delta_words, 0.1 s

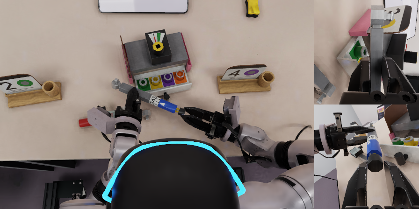R 74 595 164, -92 0 39, 35 44 82, 19. L -65 592 215, 4 41 91, 18 -90 40, 14. Camera 671, 0 95 30, 100 0 0

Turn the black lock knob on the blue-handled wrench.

R right 1 down 3 near 2 tipnear 1 tipright 1 close 19 L left 2 tipaway 0 close 14
